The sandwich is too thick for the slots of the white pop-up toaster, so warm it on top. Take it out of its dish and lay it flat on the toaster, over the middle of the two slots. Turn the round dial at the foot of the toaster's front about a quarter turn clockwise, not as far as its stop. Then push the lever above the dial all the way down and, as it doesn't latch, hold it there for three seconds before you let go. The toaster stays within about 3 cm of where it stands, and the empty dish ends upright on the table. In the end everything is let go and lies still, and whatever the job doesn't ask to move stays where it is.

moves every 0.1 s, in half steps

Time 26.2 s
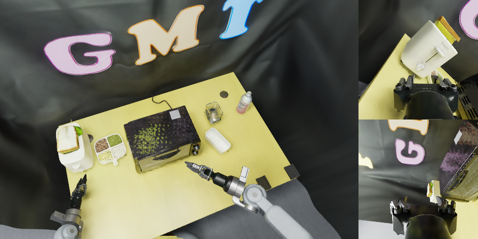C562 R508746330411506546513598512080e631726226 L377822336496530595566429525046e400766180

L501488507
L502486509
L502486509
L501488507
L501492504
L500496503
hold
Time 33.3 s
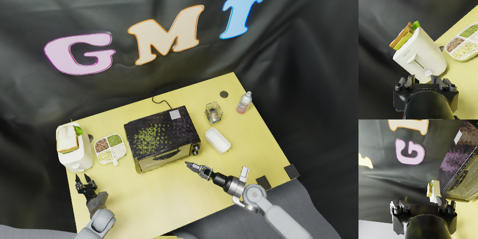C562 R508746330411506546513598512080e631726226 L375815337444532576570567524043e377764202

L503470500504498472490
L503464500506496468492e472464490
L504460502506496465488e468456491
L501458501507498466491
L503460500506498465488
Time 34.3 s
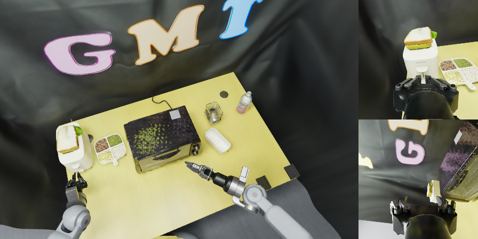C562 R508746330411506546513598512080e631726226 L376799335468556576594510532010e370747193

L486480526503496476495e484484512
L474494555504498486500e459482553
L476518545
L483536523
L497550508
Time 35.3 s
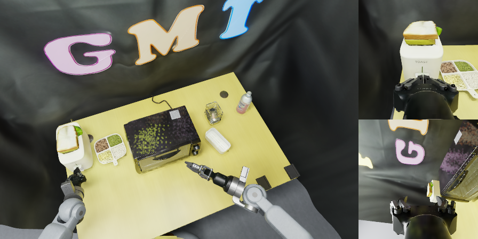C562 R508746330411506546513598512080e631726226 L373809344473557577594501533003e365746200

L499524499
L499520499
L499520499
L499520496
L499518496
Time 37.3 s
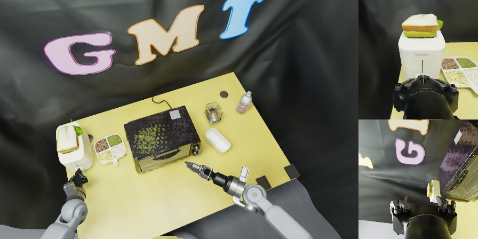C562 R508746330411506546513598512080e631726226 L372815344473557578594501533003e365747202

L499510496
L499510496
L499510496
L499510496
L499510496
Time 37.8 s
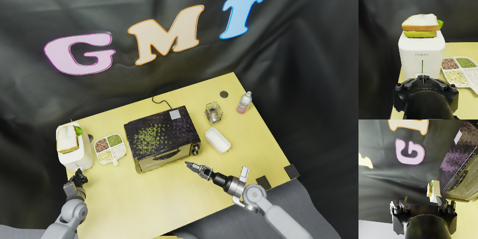C562 R508746330411506546513598512080e631726226 L372815344473557578594501533003e365747202

L499510496
L499510496
L499510496
L499510496
L499510496
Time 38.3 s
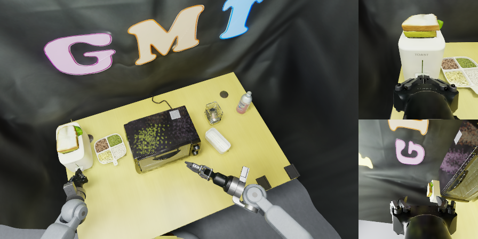C562 R508746330411506546513598512080e631726226 L372815344473557578594501533003e365747202

L499510496
L499510496
L499510496
L499510496
L499510496
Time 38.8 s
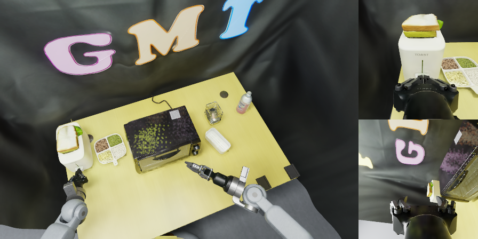C562 R508746330411506546513598512080e631726226 L372815344473557578594501533003e365747202

L499510496
L499510496
L499510496
L499510496
L499510496
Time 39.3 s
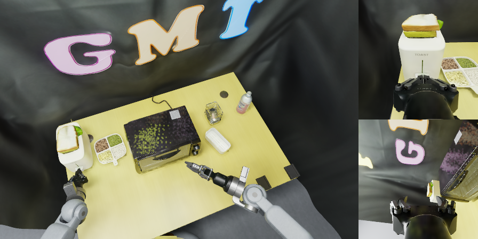C562 R508746330411506546513598512080e631726226 L372815344473557578594501533003e365747202

L499510496
L499510496
L499510496
L499510496
L499510496
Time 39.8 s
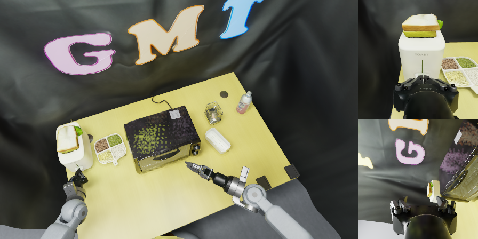C562 R508746330411506546513598512080e631726226 L372815344473557578594501533003e365747201

L499510496
L499510496
L499488496
L499466496
L501448499
L503446500
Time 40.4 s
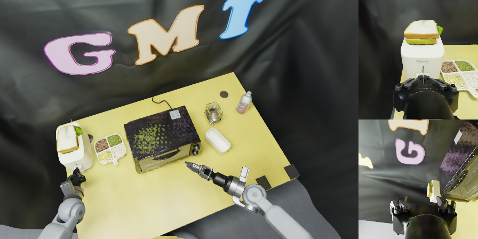C562 R508746330411506546513598512080e631726226 L372808344473558577594500533003e365745200

L504446496500500500508
L506446492500500500508
L513444472500500500540
L518440454503500500540
L522444453501500499540e511464452
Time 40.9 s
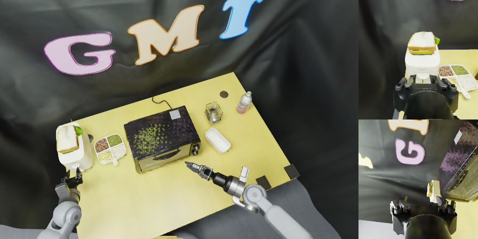C562 R508746330411506546513598512080e631726226 L373795338472558577594501534039e367743193

L521450460501500499540e503458462
L512468481501502501540
L506492495500500500538
L500500500500500500523
L501500501501500499511
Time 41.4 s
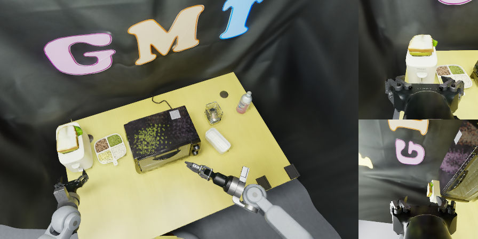C562 R508746330411506546513598512080e631726226 L376789333472558577594501533100e367737189

hold
hold
hold
hold
hold
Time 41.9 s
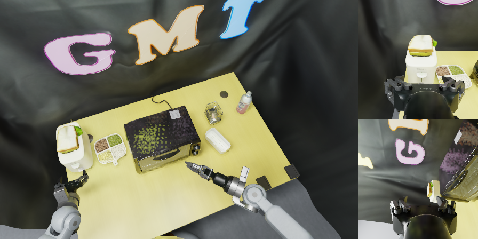C562 R508746330411506546513598512080e631726226 L376789333473558577594500533101e367737189

hold
hold
hold
hold
hold
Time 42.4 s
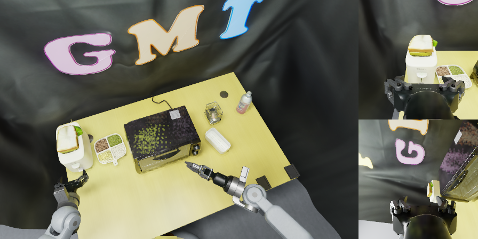C562 R508746330411506546513598512080e631726226 L376789333473558577594500534101e367737189

hold
hold
hold
hold
hold
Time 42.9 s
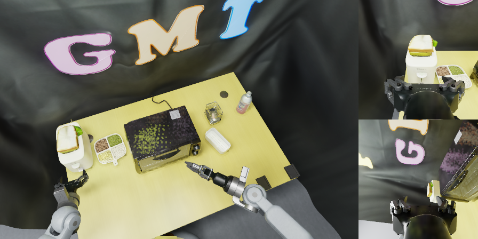C562 R508746330411506546513598512080e631726226 L376789333473557577594500534101e367737189

done
